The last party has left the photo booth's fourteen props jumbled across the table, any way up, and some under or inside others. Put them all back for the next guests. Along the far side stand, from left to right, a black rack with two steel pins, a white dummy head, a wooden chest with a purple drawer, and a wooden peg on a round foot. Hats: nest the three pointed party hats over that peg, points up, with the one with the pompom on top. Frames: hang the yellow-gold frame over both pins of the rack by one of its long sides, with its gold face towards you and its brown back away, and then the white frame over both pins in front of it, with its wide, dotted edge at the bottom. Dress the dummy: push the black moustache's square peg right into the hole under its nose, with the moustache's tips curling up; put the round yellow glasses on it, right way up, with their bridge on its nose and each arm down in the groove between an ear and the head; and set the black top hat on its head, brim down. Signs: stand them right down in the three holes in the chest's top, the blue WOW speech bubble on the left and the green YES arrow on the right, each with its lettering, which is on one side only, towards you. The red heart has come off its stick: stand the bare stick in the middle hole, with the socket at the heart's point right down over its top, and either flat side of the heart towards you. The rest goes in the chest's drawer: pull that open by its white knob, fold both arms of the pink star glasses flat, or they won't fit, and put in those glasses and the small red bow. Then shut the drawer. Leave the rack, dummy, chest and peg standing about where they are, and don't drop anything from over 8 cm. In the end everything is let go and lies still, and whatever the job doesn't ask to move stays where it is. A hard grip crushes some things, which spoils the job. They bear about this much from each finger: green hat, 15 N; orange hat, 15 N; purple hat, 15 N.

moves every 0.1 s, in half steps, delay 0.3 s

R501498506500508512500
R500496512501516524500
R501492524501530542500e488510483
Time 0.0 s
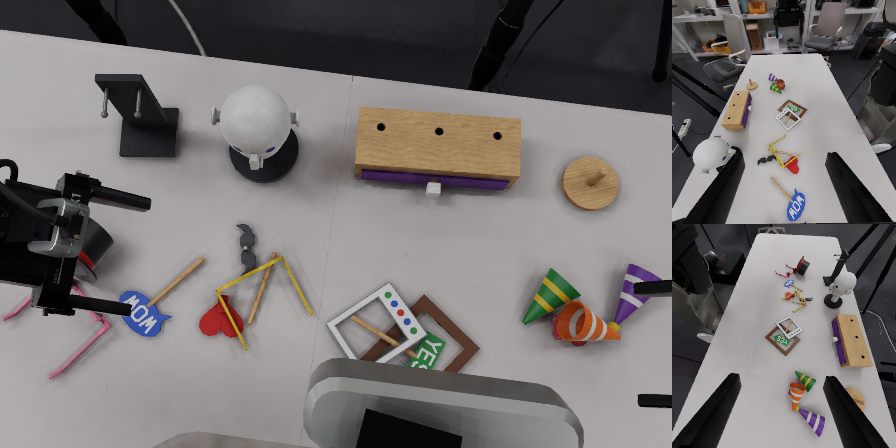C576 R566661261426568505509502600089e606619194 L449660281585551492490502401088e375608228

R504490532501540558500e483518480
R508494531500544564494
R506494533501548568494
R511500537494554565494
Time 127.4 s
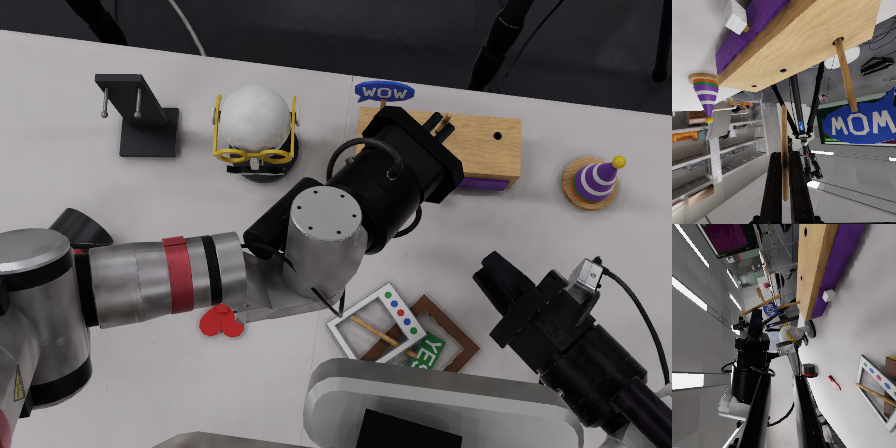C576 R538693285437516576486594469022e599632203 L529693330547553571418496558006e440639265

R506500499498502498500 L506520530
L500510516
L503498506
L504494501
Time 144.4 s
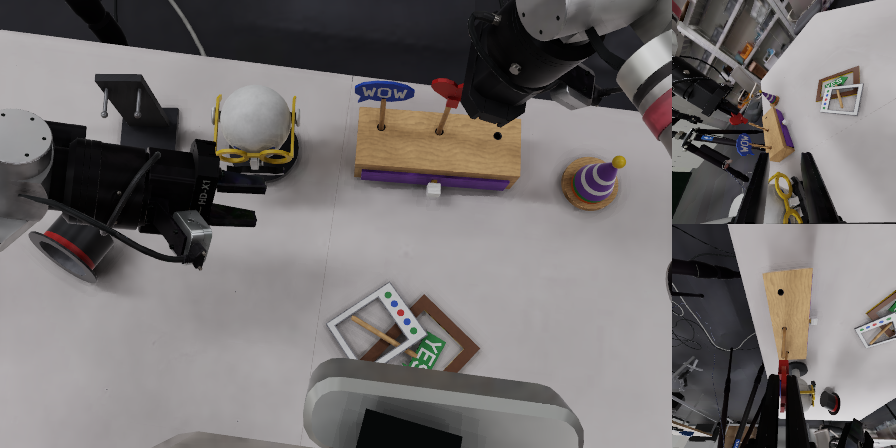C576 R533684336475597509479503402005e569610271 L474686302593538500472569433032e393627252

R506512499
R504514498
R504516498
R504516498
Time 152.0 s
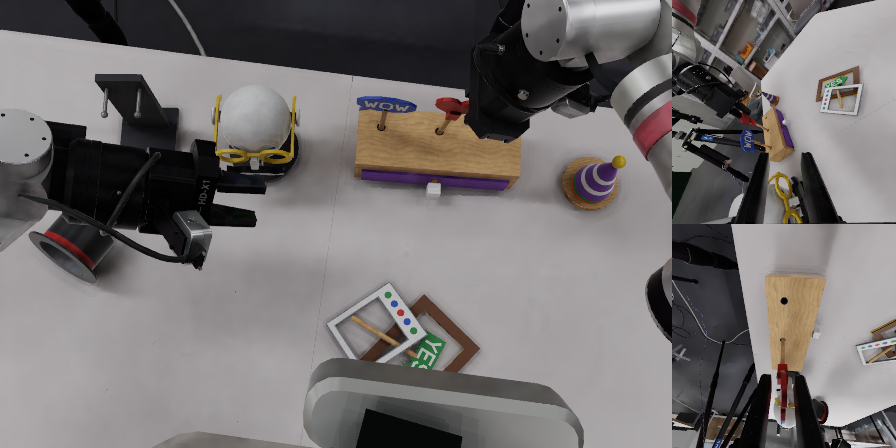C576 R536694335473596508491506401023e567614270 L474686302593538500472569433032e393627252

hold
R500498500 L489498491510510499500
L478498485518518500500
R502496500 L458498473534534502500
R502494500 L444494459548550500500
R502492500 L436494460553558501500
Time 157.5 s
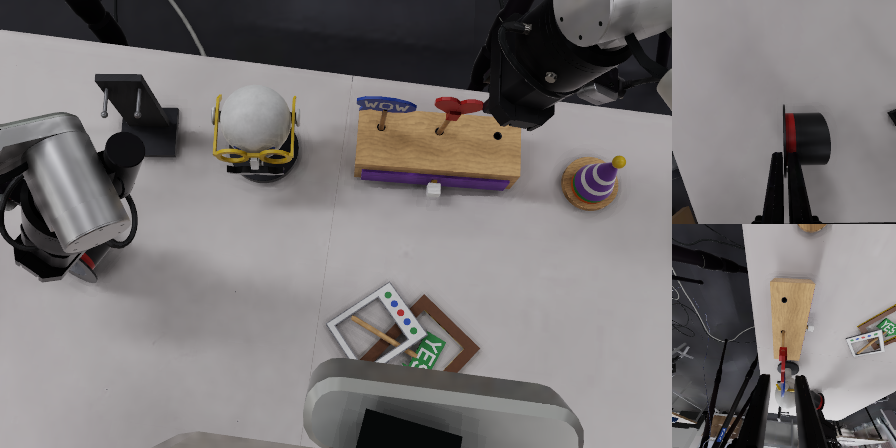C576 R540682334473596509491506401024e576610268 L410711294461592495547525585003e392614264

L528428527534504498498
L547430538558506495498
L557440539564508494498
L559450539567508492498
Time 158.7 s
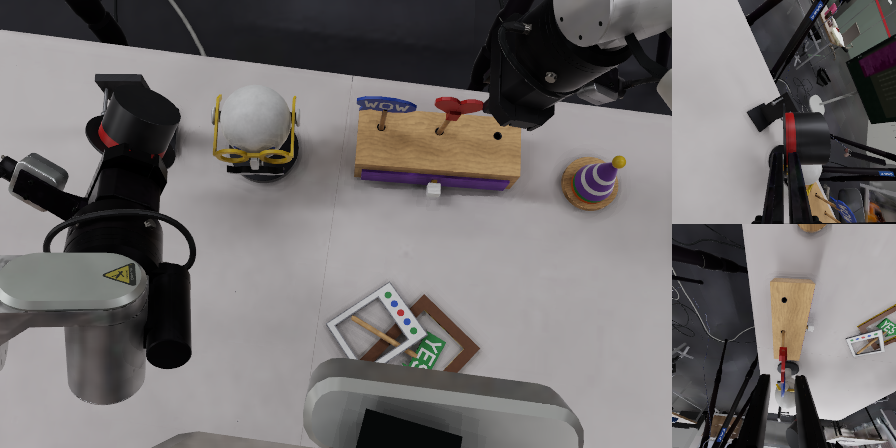C576 R540682334473596509491506401024e576610268 L442679314486552584543427552003e391623253

L578532512544502464498
L570536511538500467498
L555536517531500472498e586552481
L545534521524500479498e583540490
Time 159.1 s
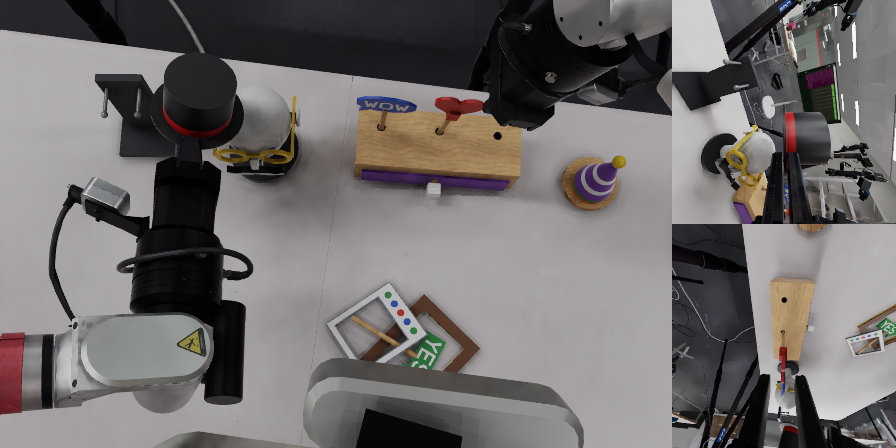C576 R540682334473596509491506401024e576610268 L459681318498518598517403518003e404638247

L517530526513498490498
L506522530
L501510520
L501500508
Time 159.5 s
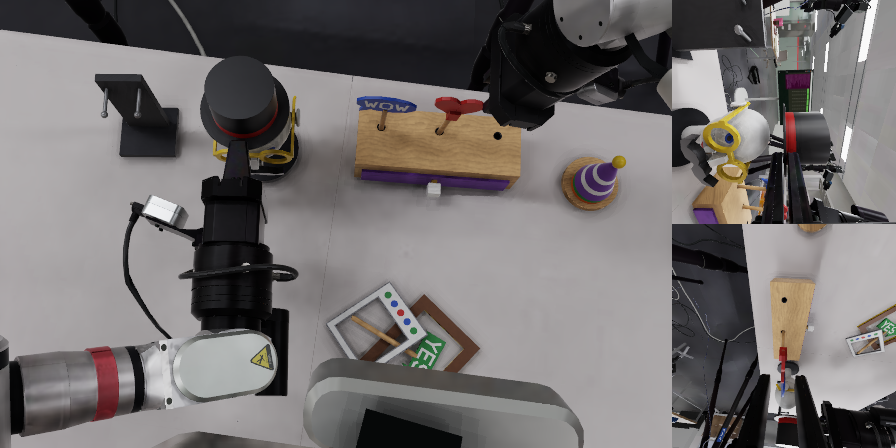C576 R540682334473596509491506401024e576610268 L469689322500501600500400501003e419646245

L500496502
L500496502
hold
hold
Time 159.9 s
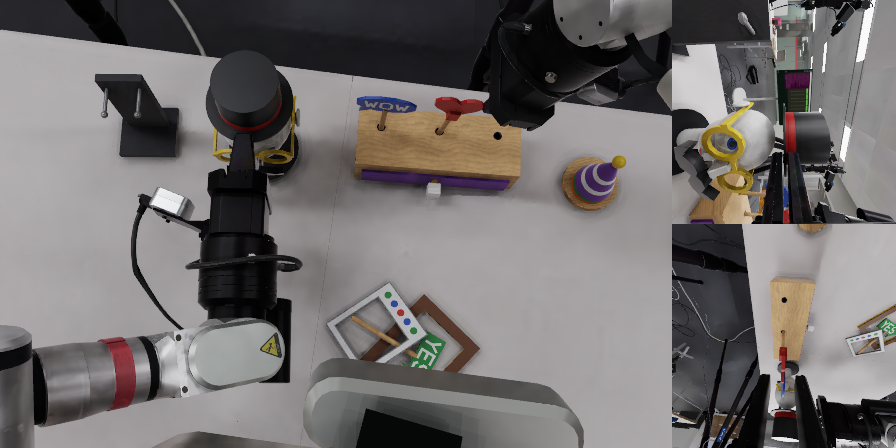C576 R540682334473596509491506401024e576610268 L469690324500501600501400501003e423647246

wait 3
L500508500
L500518500
L500530500
L504536500500502500498
L504526498
L502514498
L500508500
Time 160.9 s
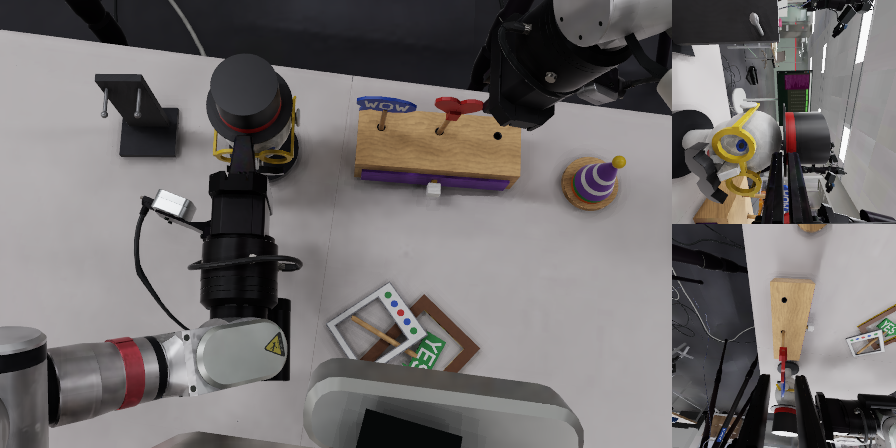C576 R540682334473596509491506401024e576610268 L468695324499500600500400500003e426648246

L502504500
hold
hold
hold
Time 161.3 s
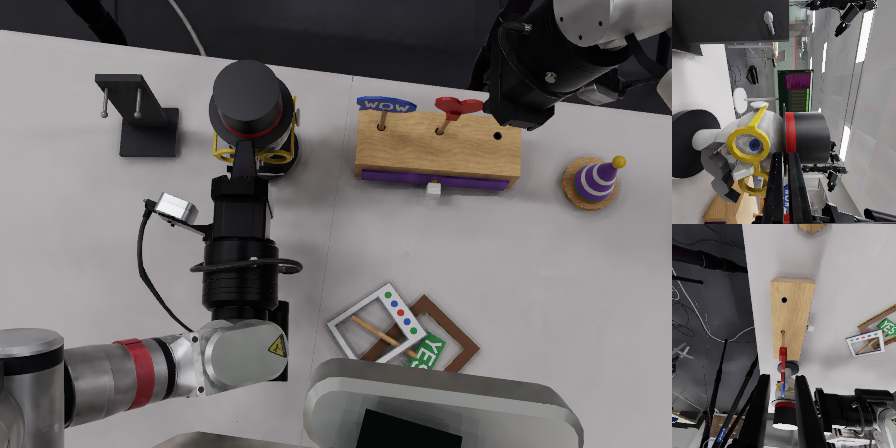C576 R540682334473596509491506401024e576610268 L468697324500500600501400500003e428649246

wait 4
L500500500500500500514
L500500500500500500507
hold
hold
hold
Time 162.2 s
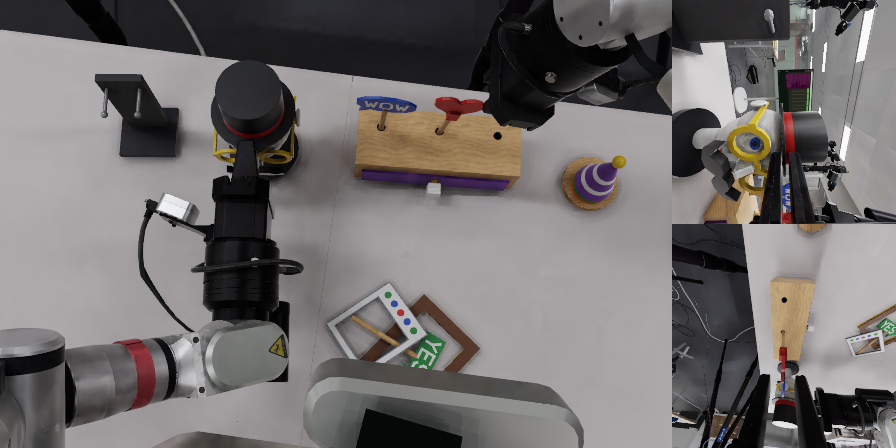C576 R540682334473596509491506401024e576610268 L469697324500500600501400500011e428649246

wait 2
L499500490
L499500480
L499502460
L497502448
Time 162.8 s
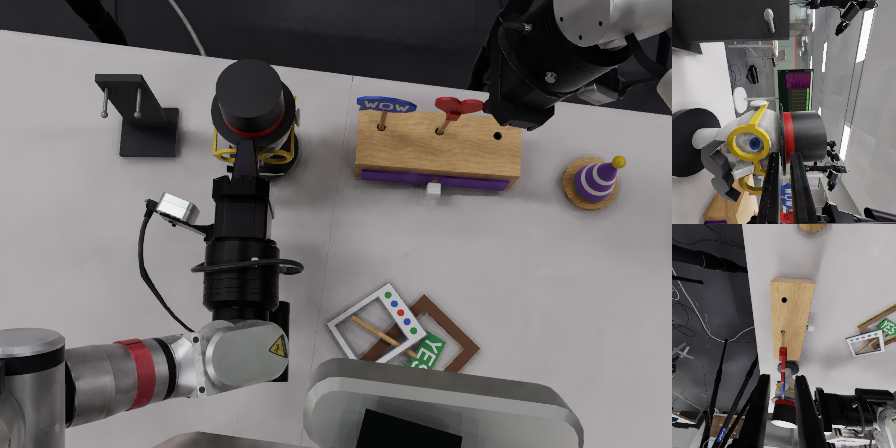C576 R540682334473596509491506401024e576610268 L469697324500500600500400500008e428649245

L518522451473498507500
L540538463445494515500
L551540473435494514500
L550542480433494514500
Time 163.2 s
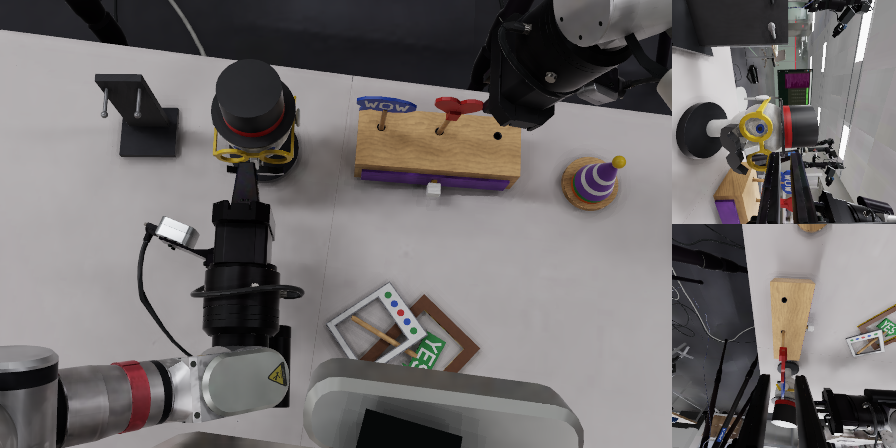C576 R540682334473596509491506401024e576610268 L470699314499509600505400509008e426649242

L549536476433502512507e520504499
L547528474435508510507e519502510
L534522464438516504507
L529512458441524499500
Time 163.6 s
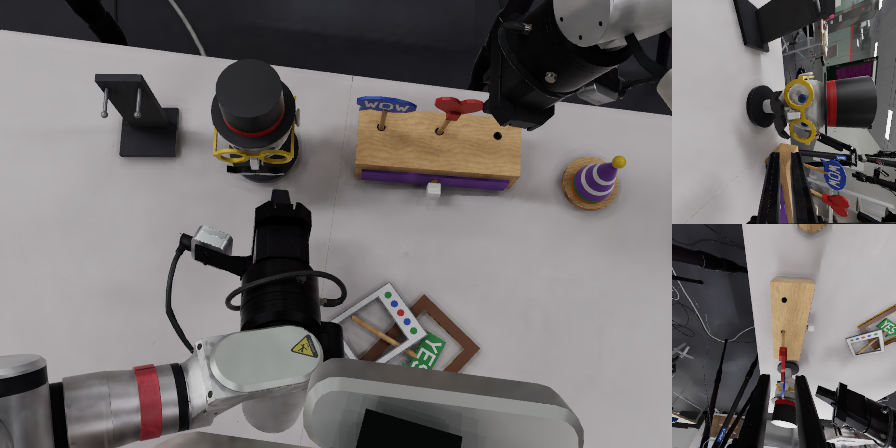C576 R540682334473596509491506401024e576610268 L481709309493555583518419556011e426649241

L516504454445530497505
L514500452446534491500
L513498442449540492506
L516496435451544496500
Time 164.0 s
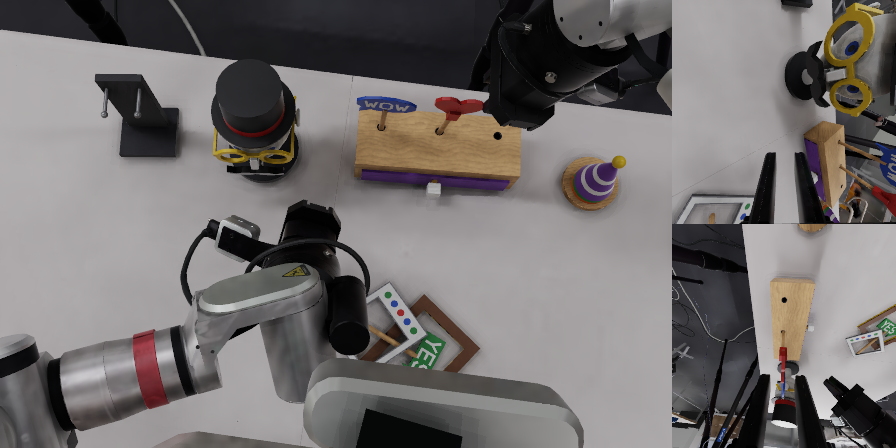C576 R540682334473596509491506401024e576610268 L488713298504587549532452582018e425648246

L526496420456552502507
L529496414461558507505e530494530
L535510407465556510506e551502520
L537520411471552510500
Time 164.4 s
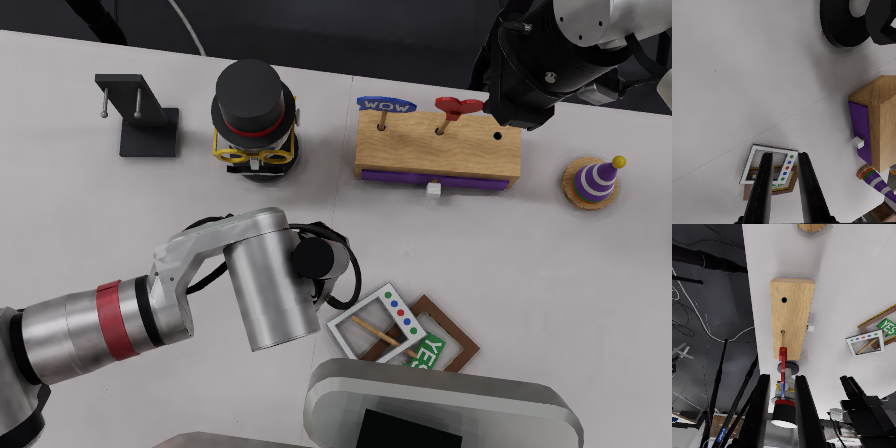C576 R540682334473596509491506401024e576610268 L492713283516598510559482578026e422644253

L522532447485530506500
L508538483496506502500
L500524496
L500508496
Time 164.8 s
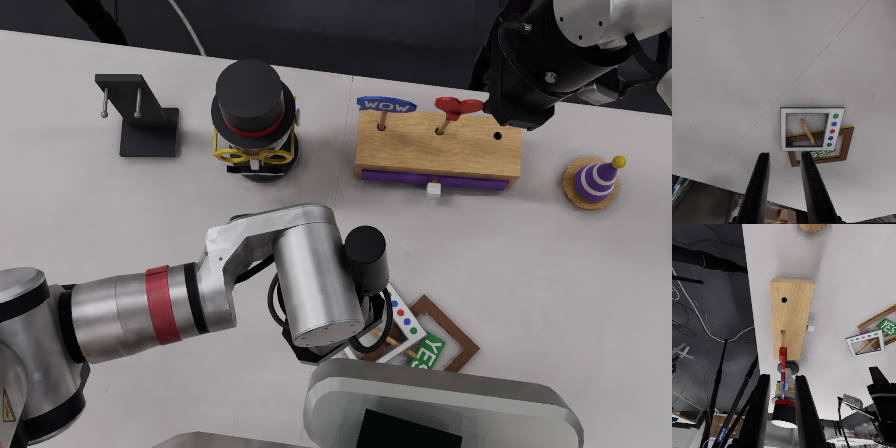C576 R540682334473596509491506401024e576610268 L499717266510598485584500555031e430644257

hold
hold
hold
L502510498
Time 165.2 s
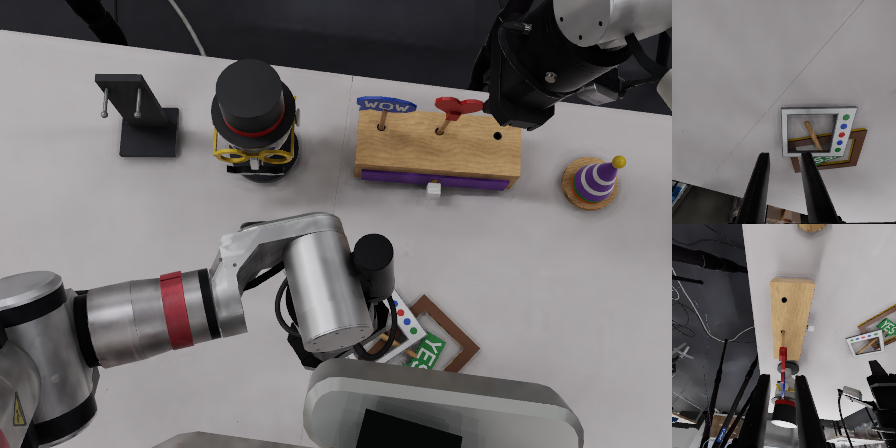C576 R540682334473596509491506401024e576610268 L499720266509599485584501555031e432645256

L501520496
L503538494
L505552493
L501546492
L499534494
L501520496
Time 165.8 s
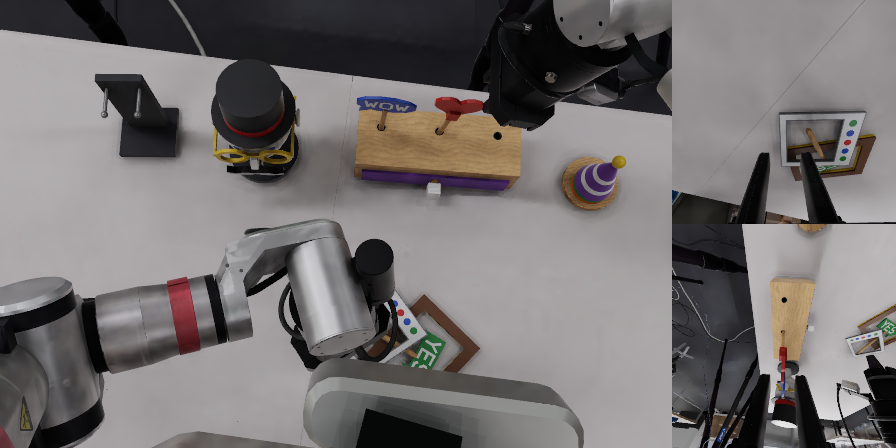C576 R540682334473596509491506401024e576610268 L500728265509599485584500555031e434645255

L501510496
L500504498502500500469e497496508
L498502500502500500469e495496509
L498500502500500500483
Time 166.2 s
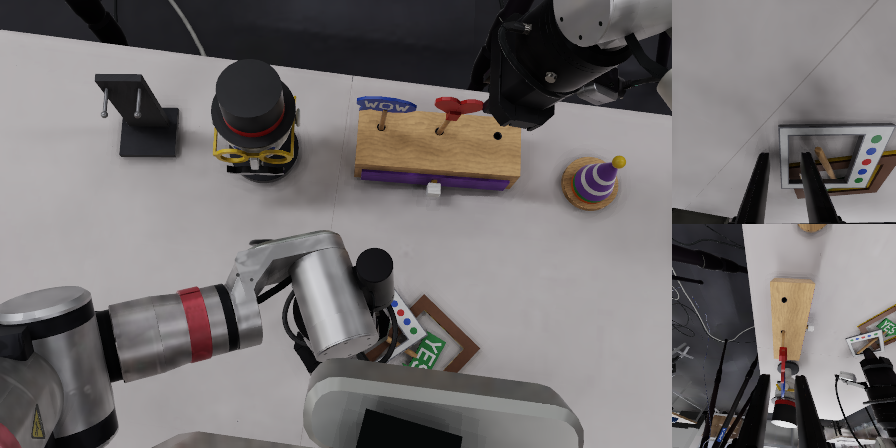C576 R540682334473596509491506401024e576610268 L500732264509599485583501555031e437646254

L500498502500500500492
L500498502500500500492
L500500500500500500492
hold
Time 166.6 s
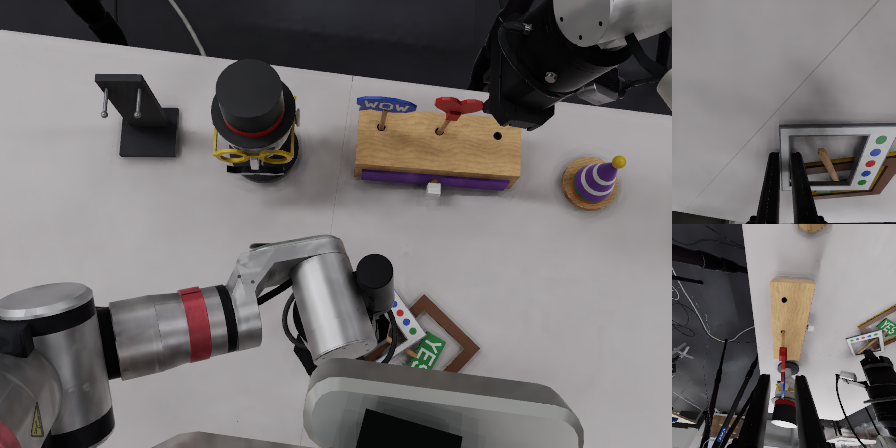C576 R540682334473596509491506401024e576610268 L500733264509599486584500555009e437646255

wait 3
L500490504
L501482508
L488464518500504498492
L477448527498510498492
L436460536496528499492
L402474539496542497492
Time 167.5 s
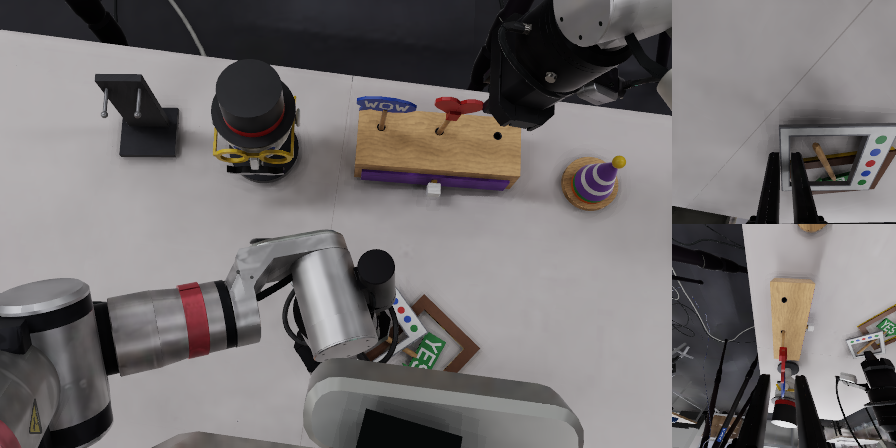C576 R540682334473596509491506401024e576610268 L499729265509598485584500554009e433644257

L376490540496546499492
L378494538494548497492
L376498538496546497492
L376500540497546494492
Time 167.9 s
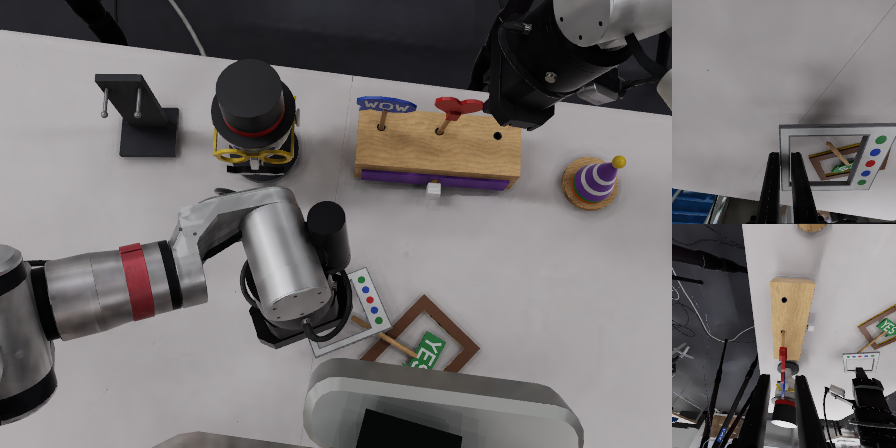C576 R540682334473596509491506401024e576610268 L481723272506598479596500527009e421638262

L376500540499546494492
L376500542503546494492
L376502542505546491492
L376504540505544491492
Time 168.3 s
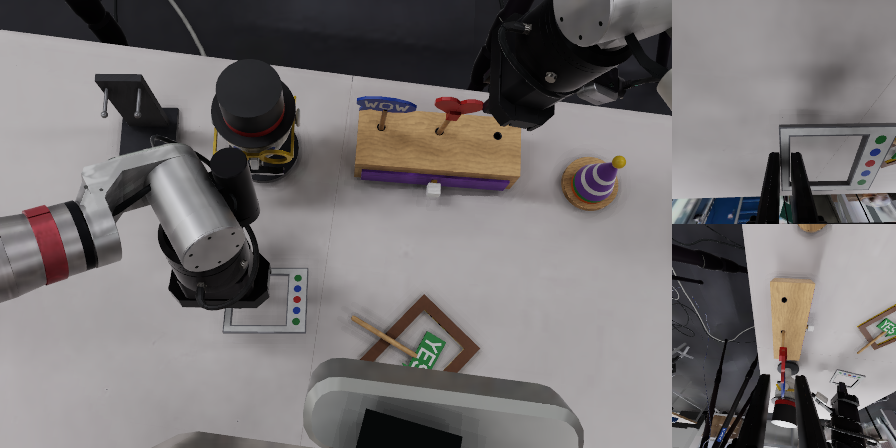C576 R540682334473596509491506401024e576610268 L455722280502597476599495490009e407629264

L377502544509542495492
L377498548516542496492
L377496548518542498492
L377496546520540498492
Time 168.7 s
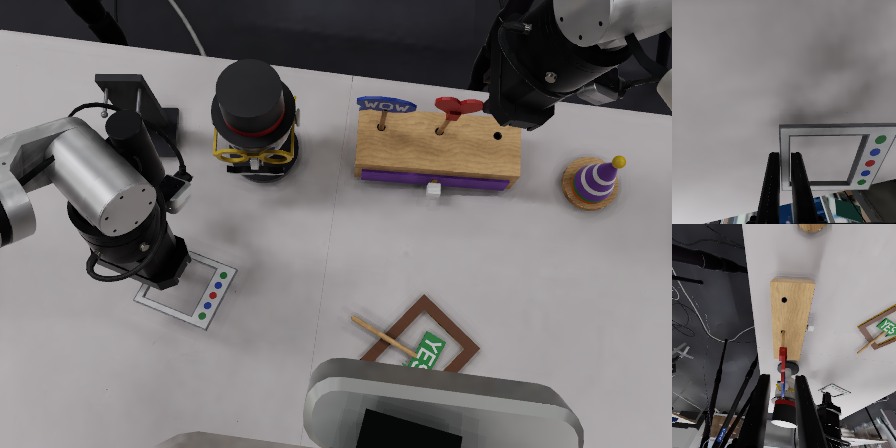C576 R540682334473596509491506401024e576610268 L429722290501598480589490455009e397621263

L385504545520536498492
L392514540520532499492
L438526522512518500492
L476534503
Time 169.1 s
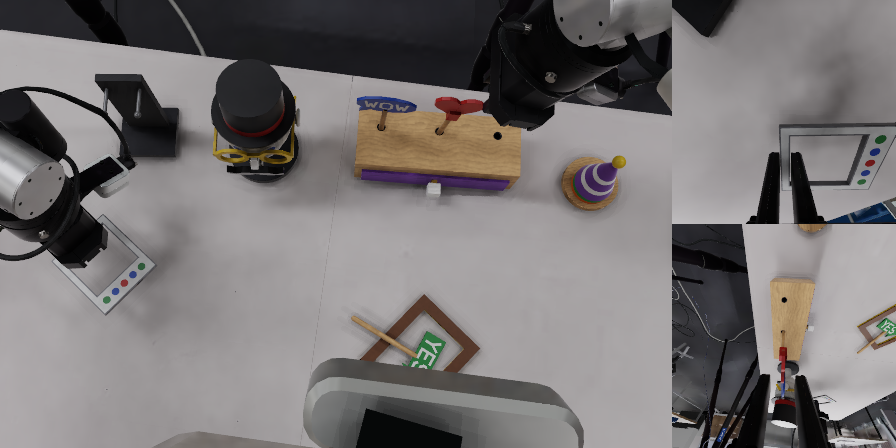C576 R540682334473596509491506401024e576610268 L404722300500600495570497428009e391616260

L502524498
L498506500
hold
hold
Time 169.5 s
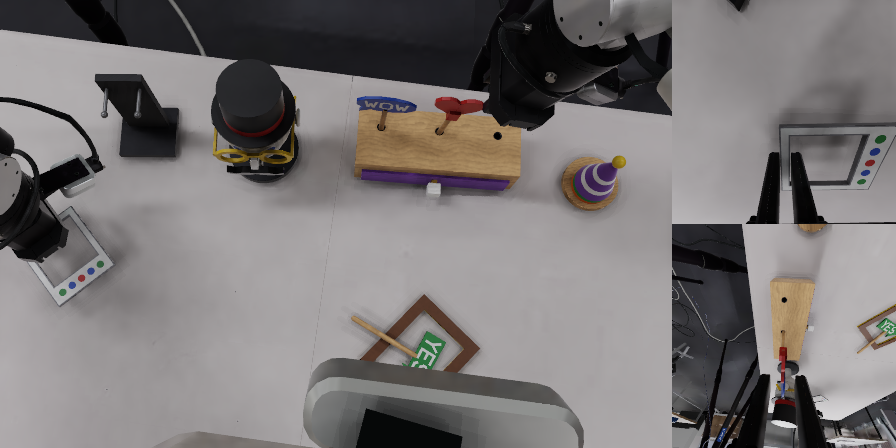C576 R540682334473596509491506401024e576610268 L396727303499600500564501423009e390618259

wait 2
L502510500
L502518500
L500524500
L498528500
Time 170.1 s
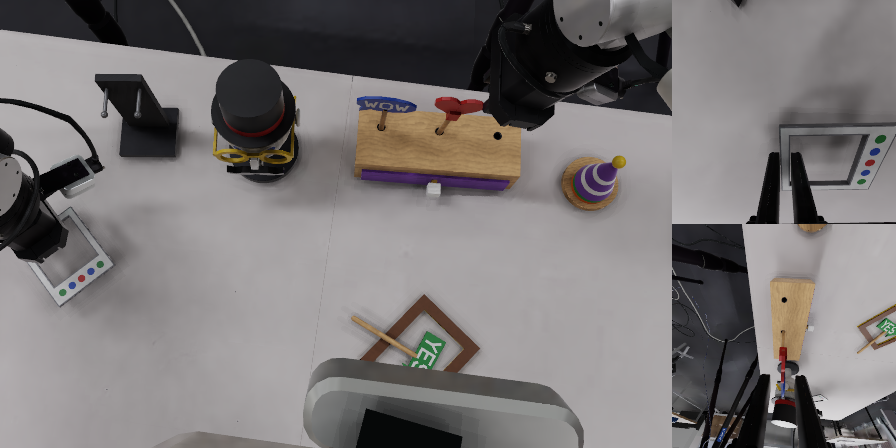C576 R540682334473596509491506401024e576610268 L396728303499600500564501423010e392619259

L500522500
L502512502
L500504502
hold
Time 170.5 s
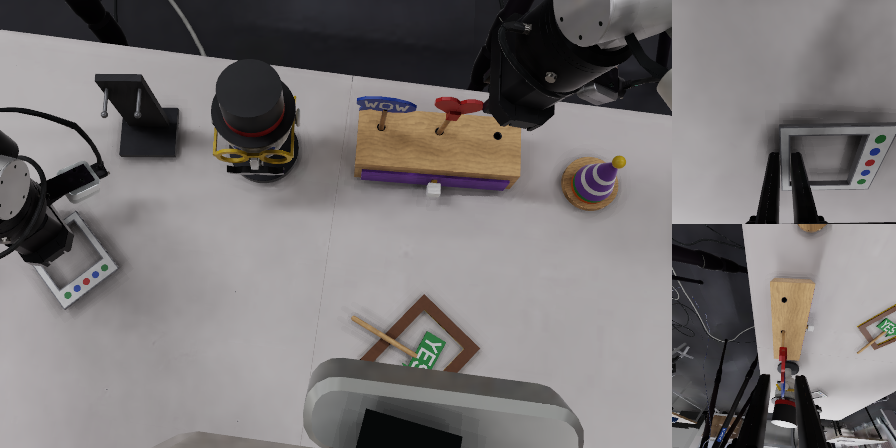C576 R540682334473596509491506401024e576610268 L396733303499600500564501423010e395623259

hold
hold
L500500500500500500520
L500500500500500500520
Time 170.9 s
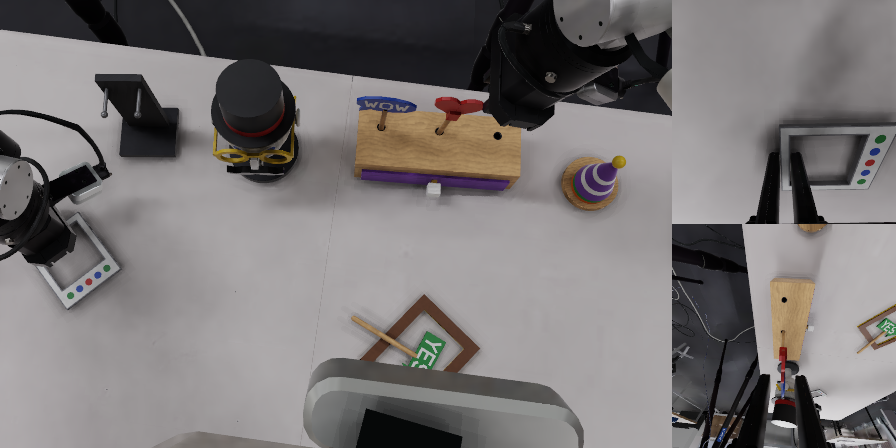C576 R540682334473596509491506401024e576610268 L396734303499600500564501423010e396624259

L500500500500500500515
hold
hold
hold
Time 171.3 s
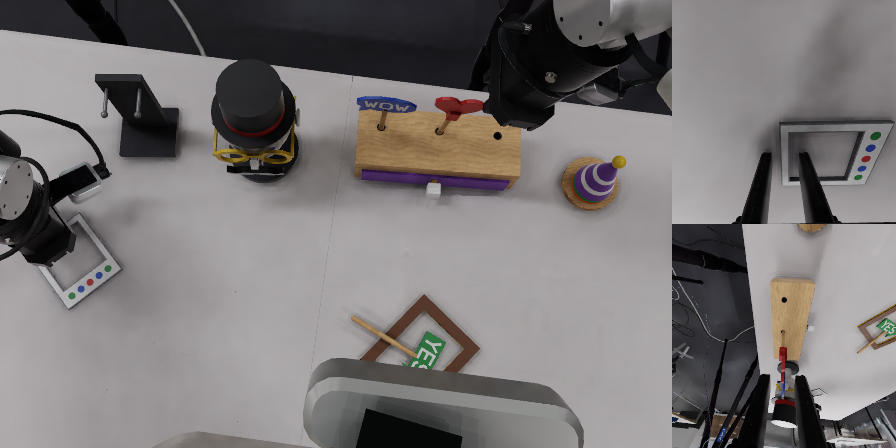C576 R540682334473596509491506401024e576610268 L396734303499600500564501423028e396624259

hold
R496502484496500499500 L500498500
R492504467494502499500 L500496500
R483512432488504500500 L500494500
R478518404484506500500 L498492500
R470530393491508505500 L498488498
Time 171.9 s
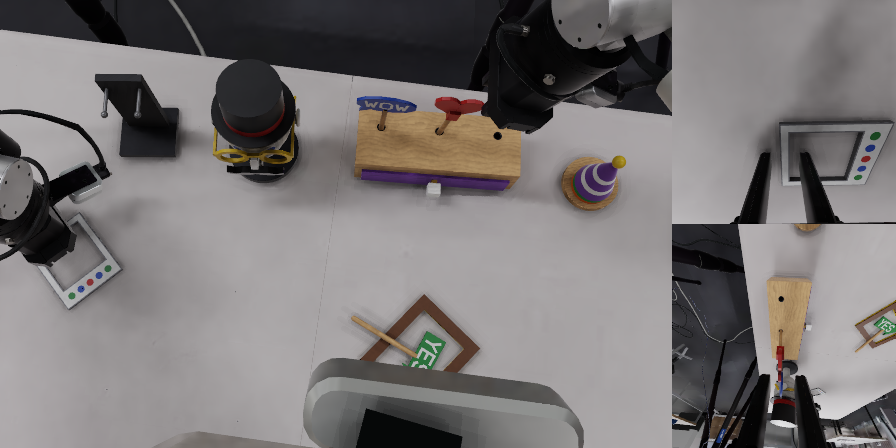C576 R538682331473596507490504401024e579611266 L396734303500600501564501423028e395623259

R470536391497510510500 L498484498
R467546385500514516500 L500482498
R465550385504518518500e551548409 L500480498
R465558383506520515500e538552402 L500478498
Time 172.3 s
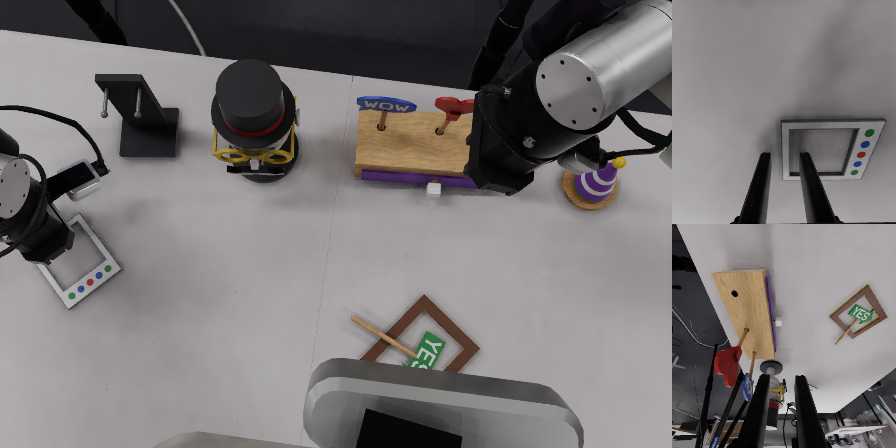C576 R532687310470595502483497402024e588616256 L396731303500600501564501423028e393621259

R462560388506522515500 L498478498
R462564392505524511505 L498480498
R462568394505526505505 L498482498
R456574407503522506500 L500486498
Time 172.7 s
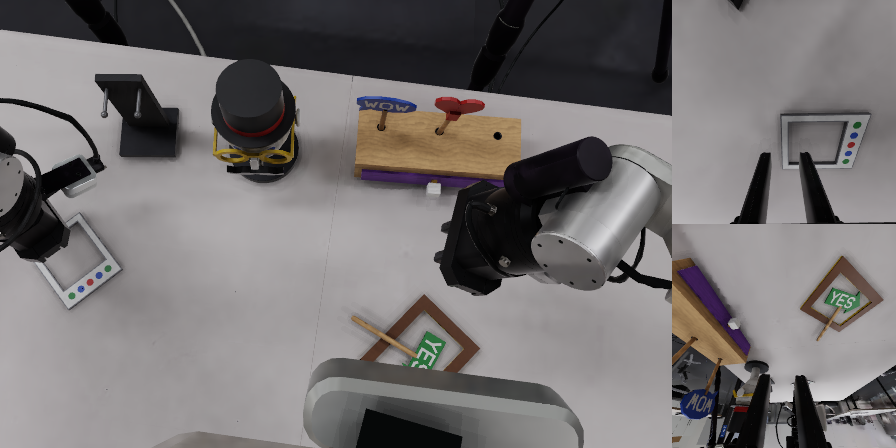C576 R525699287459591513468498405024e596626238 L396727303500600501564501423028e391618259

R454578419501520506500 L500490500
R466562458500512502500 L500492498
R476546489 L498494500
R489522507
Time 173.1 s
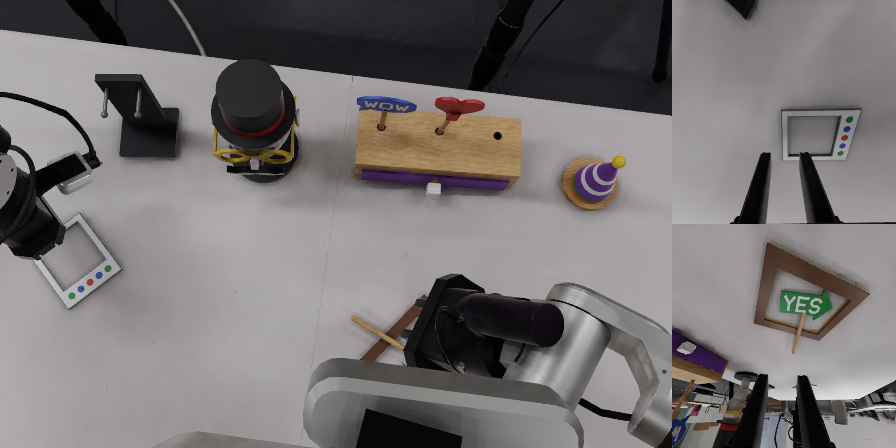C576 R517714269459588523451501413028e593636222 L396724303500600500564501423028e389616258

R494506503
hold
hold
hold
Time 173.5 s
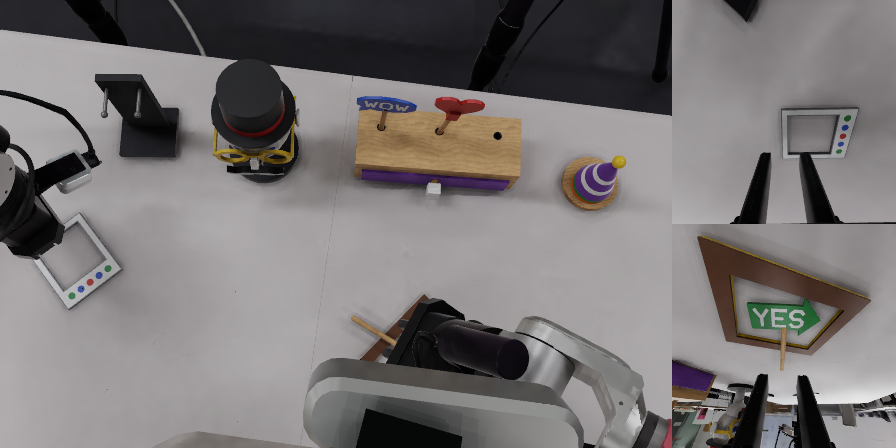C576 R514720267460589523450499414028e588641218 L396723303500600501564501423028e388615258

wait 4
R494508503
R489516505
R481532510500502500500
R476544515
R481538510
R487530508
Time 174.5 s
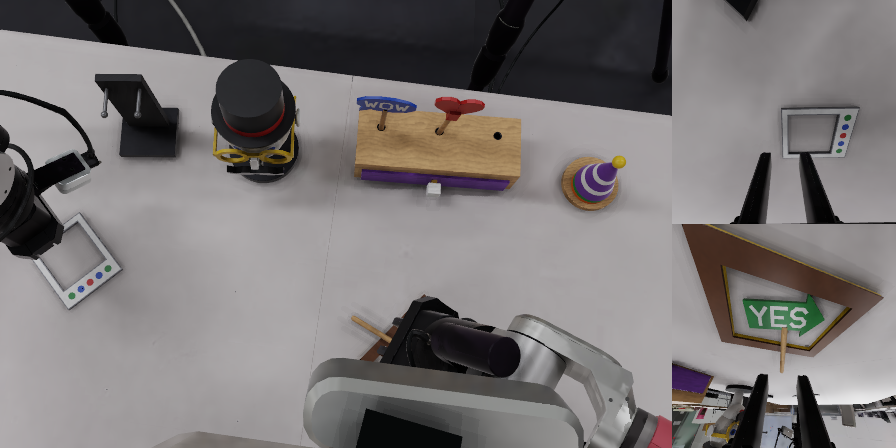C576 R512724269460588524449500414028e585643219 L396723303500600500564501423028e388615258

R493518505
R494508503
R498504502500500500494
R500502500500500500494
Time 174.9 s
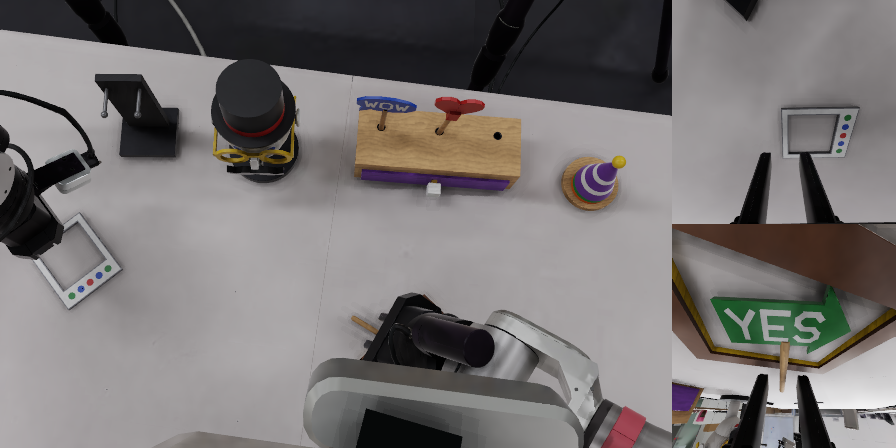C576 R509730270460588524449500414028e580645221 L396723303500600500564501423028e388615258

R500500500500502500487
R500500500498502500487
R500500498498500500490
R500500500500500500492
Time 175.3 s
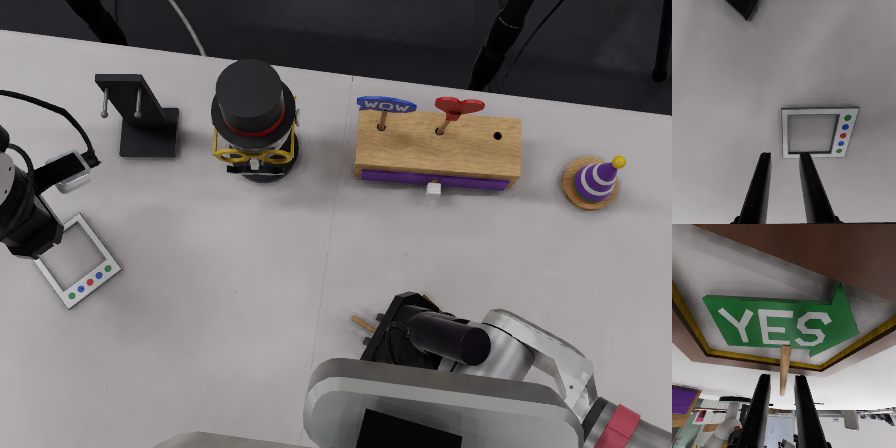C576 R508731271460588524449500414019e579646221 L396723303500600500564501423028e388615258

R502500500500500500494
R502500500500500500495
R502500498500500500495
R500500498500500500495
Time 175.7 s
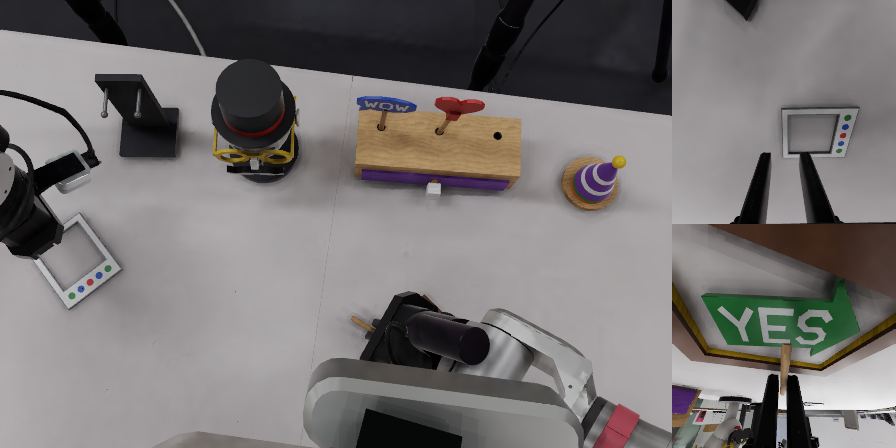C576 R508731271460588524449500414006e580646221 L396723303500600500564501423028e388615258

R500500500500500500504
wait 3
R500490500 L506498497502500498500
R500482500 L512496497503500496500
R504460503502500500500 L521494491507498491500
R507442505506498497500 L529492490510498487500
R526452529531482488500 L542486485514498482500
R547470551554468479500 L554482481517496478500
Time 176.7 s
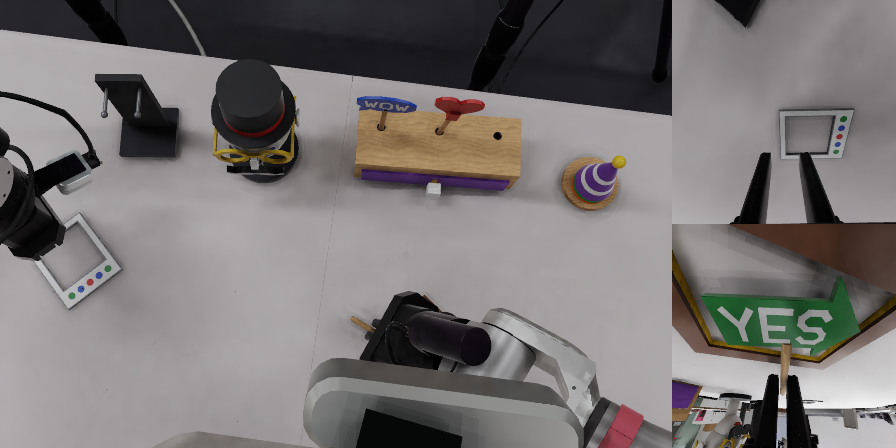C576 R508726270460588524449500414006e582645220 L399722303503600504564501423028e386613256

R557488553559462474500 L561478476521498475500
R553498552559460472500 L567478471521498473500
R558498557556462467500 L571476469519500473500
R558492561556464461500 L569476469519500473500
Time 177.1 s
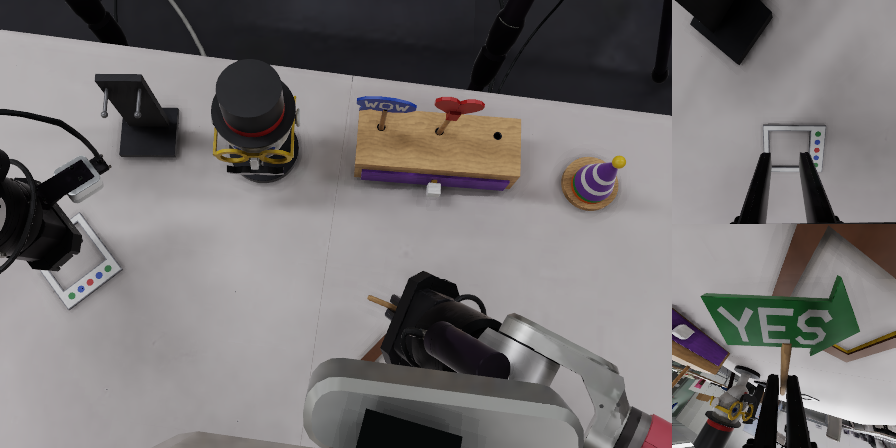C576 R516718280464581545470536412006e587642218 L410718300518597517566501425028e381610250

R559484569553466455500 L569474469517502476500
R557480567548470450500 L568474465515502476500
R553472572545472444500 L570472467517502474500
R549470572541474440500 L570474465515502476500
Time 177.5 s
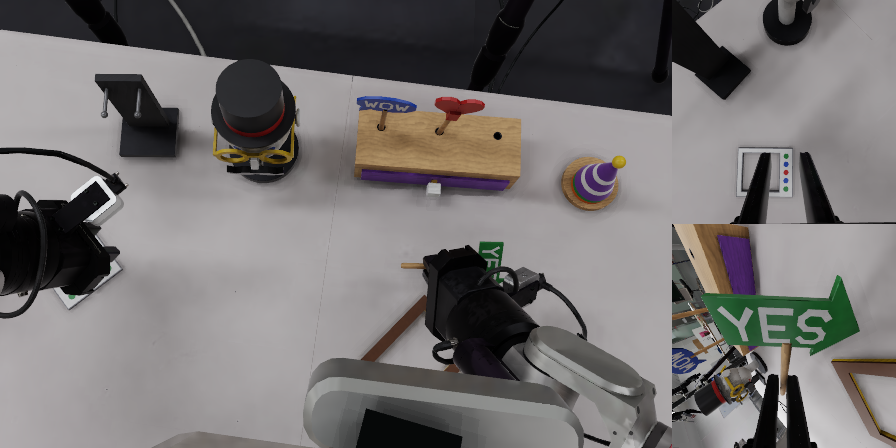C576 R528716294469567567510573432006e589641216 L424713294536588531566499425028e377608242

R546468575536476435500e489504524 L570474465515502476500
R541472571534478431500e487504528 L570470465515500472500
R533474568527480430500 L568470461515500472500
R528478565523482425500 L566468461517500472500
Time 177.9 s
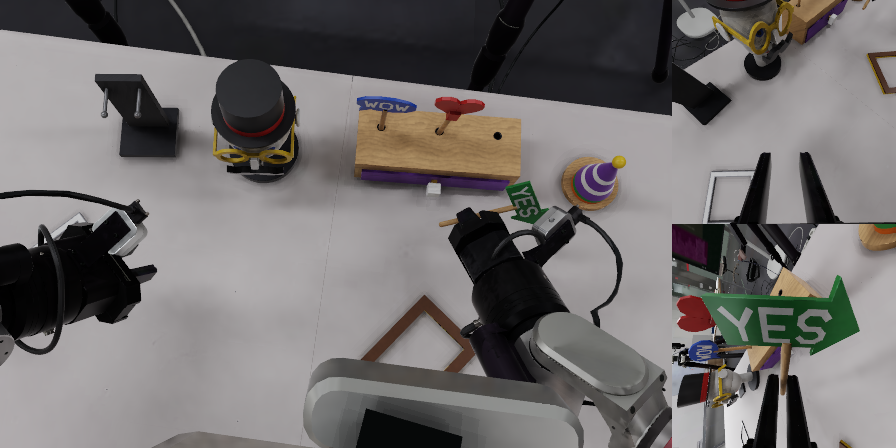C576 R539710309482555581557574463006e588641219 L439707288552575540564497423028e376610232

R522478564521484425500 L562468464515498472500
R522482562519486423500 L558468462513498472500
R518494564516488435500e453514540 L550474467511498476500
R514506563514490448500e444516537 L541480473508498481500
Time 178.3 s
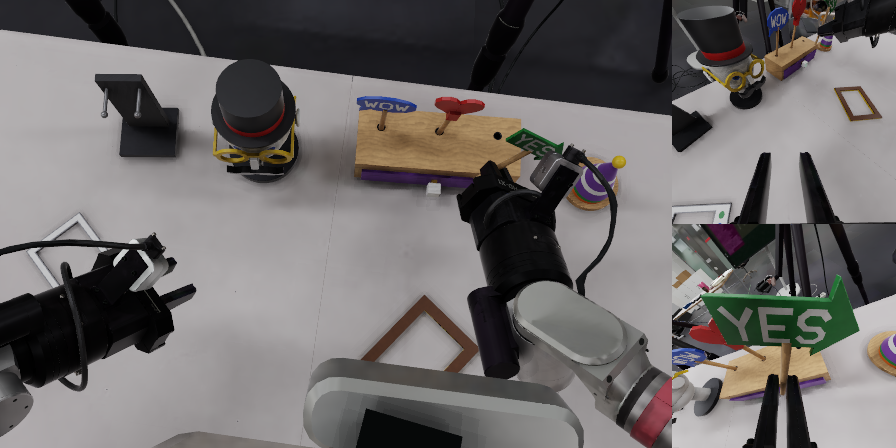C576 R547706322499545589592535484006e584641228 L453700281566558549563493423028e378615224

R509514543507498473500 L528486480506498487500
R502516528501500494500 L520492485503500492500
R498510512 L511496493
R499502504 L504498498
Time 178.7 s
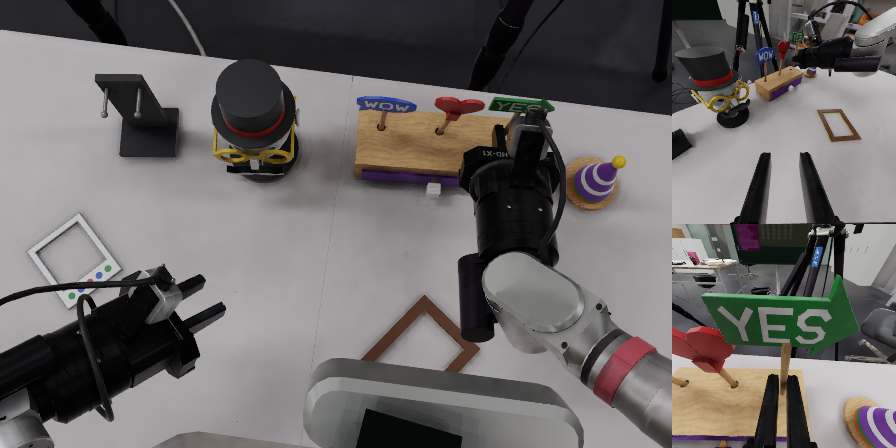C576 R551707335508535593600500491006e576643235 L462694276573544553563490423028e379618219

R496500500
R496500500
R496498500
R496498500
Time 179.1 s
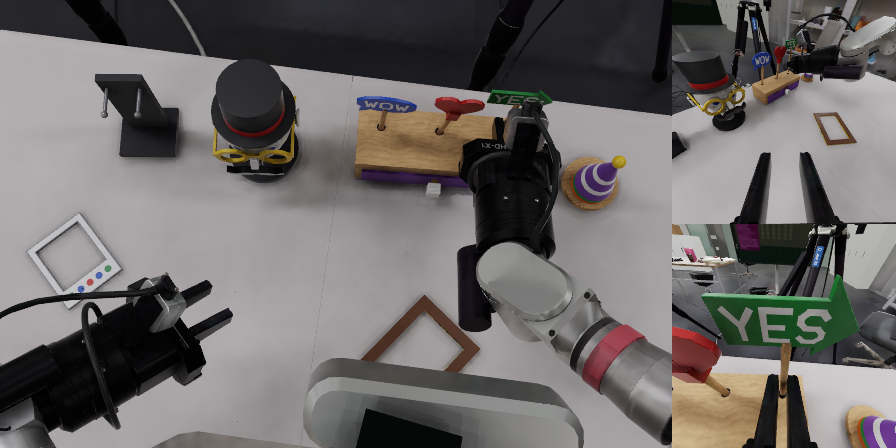C576 R551708336508535593600500491007e574643237 L462694275573543553563489423028e380618218

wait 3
R500502502
R502506504502500500500
R502508502
R502510500
R500508500
